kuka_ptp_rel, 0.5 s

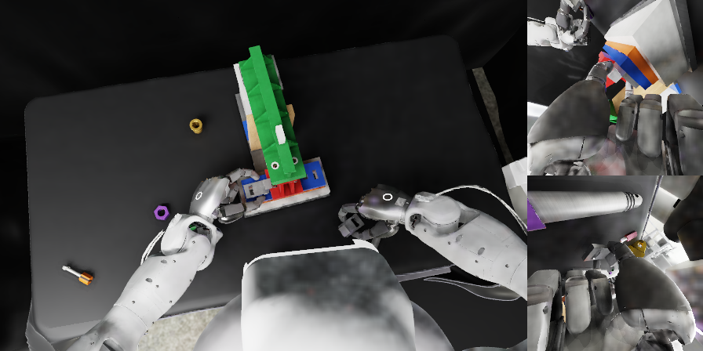R joints 31 -60 21 89 -114 -9 25, 285 -177 30, -23 45 -86, -89 -45 0, 30, tips -44 -77 196, -42 -118 197, -23 -78 94, -2 -80 88, 17 -86 79. L joints 24 -38 33 83 -91 -22 11, 399 37 80, 11 -86 -51, 99 13 -1, 40, tips -54 72 192, -53 122 192, -27 82 91, -7 83 86, 12 89 76. Camera 188 52 1101, 23 -3 -97, -13 -99 0

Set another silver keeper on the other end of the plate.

R: PTP_REL {A1 3.28, A2 -4.01, A3 -2.64, A4 5.29, A5 2.53, A6 1.01, A7 -1.80}
R: GRIP(22.8)
L: GRIP(42.8)
